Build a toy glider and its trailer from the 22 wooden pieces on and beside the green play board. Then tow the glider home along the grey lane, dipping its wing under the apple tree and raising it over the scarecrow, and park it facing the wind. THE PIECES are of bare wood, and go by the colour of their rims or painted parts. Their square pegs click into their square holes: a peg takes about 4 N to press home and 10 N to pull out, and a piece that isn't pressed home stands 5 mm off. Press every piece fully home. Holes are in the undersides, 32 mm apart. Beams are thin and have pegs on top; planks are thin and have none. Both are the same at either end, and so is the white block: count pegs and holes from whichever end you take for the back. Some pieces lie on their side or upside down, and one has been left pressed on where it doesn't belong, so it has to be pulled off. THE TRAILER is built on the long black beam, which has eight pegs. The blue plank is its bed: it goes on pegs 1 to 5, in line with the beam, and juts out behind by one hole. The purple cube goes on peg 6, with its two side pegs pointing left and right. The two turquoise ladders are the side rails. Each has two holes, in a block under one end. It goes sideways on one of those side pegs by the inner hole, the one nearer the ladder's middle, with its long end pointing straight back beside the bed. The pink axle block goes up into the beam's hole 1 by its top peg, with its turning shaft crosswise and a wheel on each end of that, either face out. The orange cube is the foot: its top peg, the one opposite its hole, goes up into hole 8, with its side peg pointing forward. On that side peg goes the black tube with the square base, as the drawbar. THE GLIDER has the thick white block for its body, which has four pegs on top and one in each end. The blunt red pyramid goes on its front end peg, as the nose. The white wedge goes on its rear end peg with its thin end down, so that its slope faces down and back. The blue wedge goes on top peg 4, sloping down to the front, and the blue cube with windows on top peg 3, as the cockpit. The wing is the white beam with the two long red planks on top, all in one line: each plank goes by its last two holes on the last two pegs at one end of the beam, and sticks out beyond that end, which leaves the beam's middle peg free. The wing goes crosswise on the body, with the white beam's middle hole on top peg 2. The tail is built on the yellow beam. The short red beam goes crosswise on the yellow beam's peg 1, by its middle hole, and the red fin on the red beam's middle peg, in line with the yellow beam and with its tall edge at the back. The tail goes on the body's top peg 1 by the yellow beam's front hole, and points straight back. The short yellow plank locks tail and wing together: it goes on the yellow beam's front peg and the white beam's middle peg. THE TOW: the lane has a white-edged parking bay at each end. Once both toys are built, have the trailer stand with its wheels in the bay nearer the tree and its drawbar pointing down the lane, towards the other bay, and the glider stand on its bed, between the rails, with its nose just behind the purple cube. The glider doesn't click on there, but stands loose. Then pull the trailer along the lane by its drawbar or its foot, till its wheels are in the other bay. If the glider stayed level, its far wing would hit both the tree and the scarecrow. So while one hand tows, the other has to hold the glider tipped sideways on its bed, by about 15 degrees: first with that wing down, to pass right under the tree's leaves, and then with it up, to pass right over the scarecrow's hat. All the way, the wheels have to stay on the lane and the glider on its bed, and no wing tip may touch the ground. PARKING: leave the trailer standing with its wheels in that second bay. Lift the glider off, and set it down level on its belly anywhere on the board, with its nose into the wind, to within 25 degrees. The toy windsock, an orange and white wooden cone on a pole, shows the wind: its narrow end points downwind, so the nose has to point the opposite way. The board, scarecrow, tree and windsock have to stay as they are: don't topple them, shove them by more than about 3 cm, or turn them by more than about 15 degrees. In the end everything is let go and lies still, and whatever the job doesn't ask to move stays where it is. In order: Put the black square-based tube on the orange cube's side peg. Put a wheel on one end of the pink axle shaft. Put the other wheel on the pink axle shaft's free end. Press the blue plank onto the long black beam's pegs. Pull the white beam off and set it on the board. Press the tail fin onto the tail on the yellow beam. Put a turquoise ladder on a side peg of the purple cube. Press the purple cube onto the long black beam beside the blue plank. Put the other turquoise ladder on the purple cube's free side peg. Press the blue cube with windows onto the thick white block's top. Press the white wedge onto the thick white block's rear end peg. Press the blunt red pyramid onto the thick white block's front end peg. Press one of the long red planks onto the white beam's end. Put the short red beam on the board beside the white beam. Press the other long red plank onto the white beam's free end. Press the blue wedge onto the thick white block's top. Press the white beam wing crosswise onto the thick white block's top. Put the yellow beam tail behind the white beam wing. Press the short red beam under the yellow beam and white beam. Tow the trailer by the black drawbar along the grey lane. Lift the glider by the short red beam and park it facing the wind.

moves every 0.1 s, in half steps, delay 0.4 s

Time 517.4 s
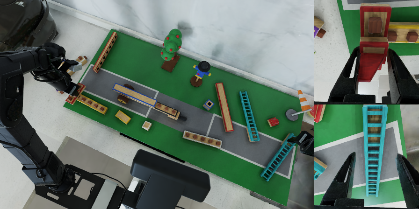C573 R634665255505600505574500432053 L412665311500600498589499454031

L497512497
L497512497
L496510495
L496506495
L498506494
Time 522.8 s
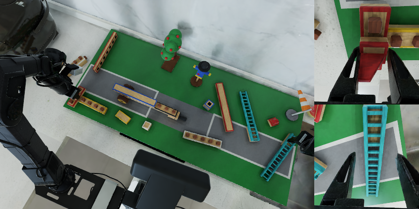C573 R634665255505600505574500432053 L411670310500600498590499456031

L501504497
L501504497
L501504497
L501504497
L501504497
L501504497
L501504497
L501504497
L501504497
L501504497497500499519
L501504497497500499519
L501502497497500499516
L501492502
L501492504
L501494502
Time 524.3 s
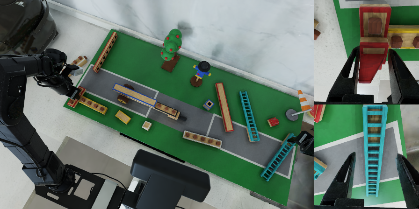C573 R634665255505600505574500432053 L411672309500600496590498456047

L501496502
L499468503
L500440504
L495420515506496500500
L492414518507492502500
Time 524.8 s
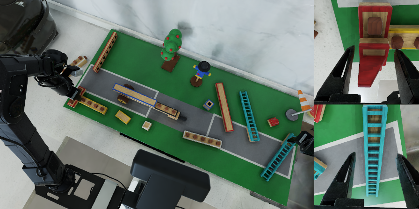C573 R634665255505600505574500432053 L411671308500600495590498456049

L479434523508478504500
L469456531511468502500
L464476529511464502500
L463486527510462503500
L464498524509462501500
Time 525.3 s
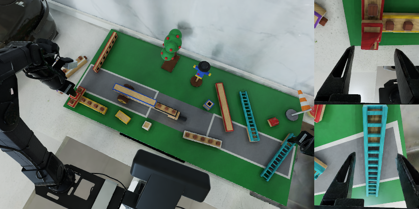C573 R634665255505600505574500432053 L411655311499600498592500461049

L462504523511462500500
L458516520511464500505
L458524518511464500505
L458536514509462501505
L457544512509462501500
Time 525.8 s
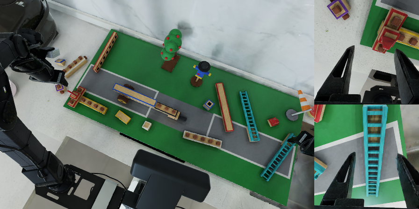C573 R634665255505600505574500432053 L402651318497600508600503497050

L462546508506470500500
L469544503504476499500
L477536502504480499500
L481526501504486500500
L485522499503490501500
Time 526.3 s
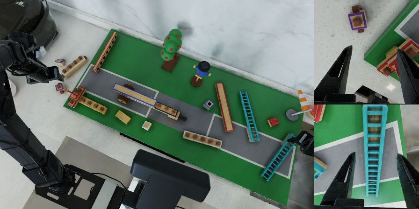C573 R634665255505600505574500432053 L393659322494599515597502525055

L487520499500492500500
L489520498500494500500
L489518498500494500500
L490516497500494500500
L489516500502492499500
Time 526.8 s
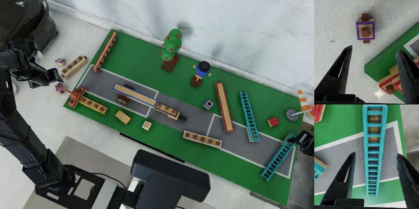C573 R634665255505600505574500432053 L390665323492598517594501535055

L491514499502494499500
L492510496
L494506496
L495502498
L493502498
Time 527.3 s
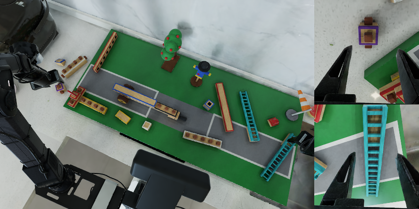C573 R634665255505600505574500432053 L389669323492598518592500539055

L493502498
L495502498
hold
hold
hold
R499514503 L499516503
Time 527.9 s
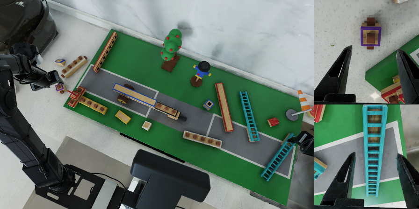C573 R634665255505600505574500432053 L388669323492598518592500539055

R498528505499498498500 L500530506
R497540503 L501542504
R496546501 L500544504499502498500
R496538501 L501538504
R496530500 L501532504
R496520501 L505520502
R496512501 L505510502
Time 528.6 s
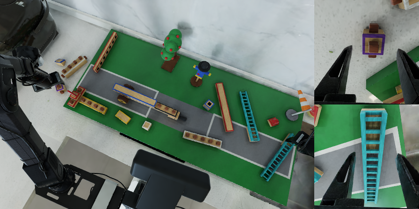C573 R635671256507600505574499433053 L386677324492598519591500541055

R496506501498500501460 L504504500498502501460
R496504501498500501460 L505502502498502501460
R496504501500500500461 L505500502500502500460
R496502501500500500470 L505500502500502500470
R497502503500500500470 L505500502500502500470
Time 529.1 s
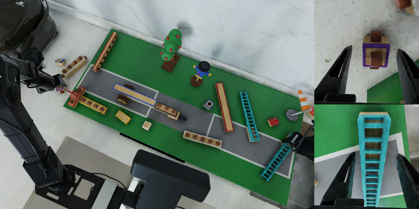C573 R635674256506600505574498433035 L386680324492598518592500540036

R497502503500500500470 L505500502500500500470
R484480504503500501490 L510474505
R472458506506500504490 L516446509501500497490
R450452508511498507490 L526432514502500495490
R438454511515498505490 L536428516504500494490
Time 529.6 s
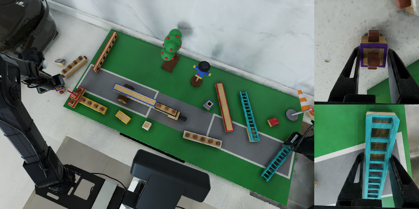C573 R635674256507600504574498433031 L386680324492598518592500540031

R430464507515498507490 L543436512502500493490
R429470503514498510490 L548442510502498493490
R429470503514498510490 L555446509502498493490
R429470505516498509490 L560448505501500491490
R427470506516498509490 L562454505501500491490
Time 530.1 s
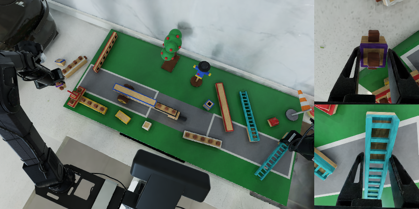C573 R623667258501599513574507433031 L394668325496599516591497541031

R427470504515500507490 L565458501501500491490
R427472504515498507490 L566460499501500491490
R427472504516496509490 L567462496501500491490
R427474504516498509490 L569466496501500491490
R427474506516498509490 L569470496499500492490
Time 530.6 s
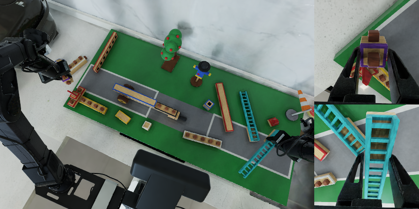C573 R606661260494597525572522434031 L408657326503599516590490543031

R425472505516498509490 L570474493499500492490
R427472504518498508490 L572476492498498490490
R427474504518496508490 L570476489496500491490
R427476504516496509490 L570478489497500493490
R429476503516498509490 L572482486499498492490
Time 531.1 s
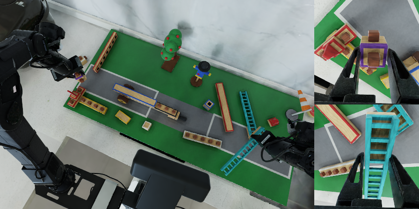C573 R588656262486592537570536438031 L426650325511598514588484544031

R429474503516498509490 L571484484499500492490
R429474503518496508490 L570486482496500491490
R427474504518496508490 L570488482496500491490
R427476504516498509490 L570490480496500491490
R427474504516498509490 L570492476495500493490
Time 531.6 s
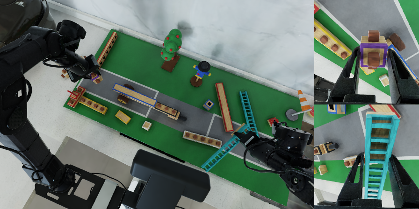C573 R570651264478584550567550445031 L444646321518598511586479547031

R427474504516496509490 L569494474495500493490
R427476504516496509490 L569494474495500491490
R427476506516498509490 L567496475495500491490
R426476507516498509490 L569498472495500491490
R427478506516496509490 L566498471495500493490
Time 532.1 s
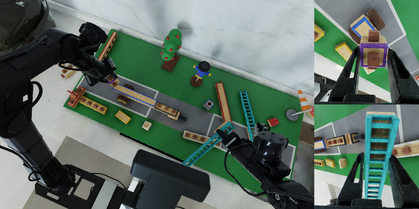C573 R552646266472575560563562453031 L461644316526596508583474549031

R427484504514496510490 L565498469495500493490
R426484507514498510490 L566498467495500491490
R426484507514498510490 L566500467495500491490
R429484510514496508490 L563500463495498493490
R433486510514498508490 L563500462493498494490
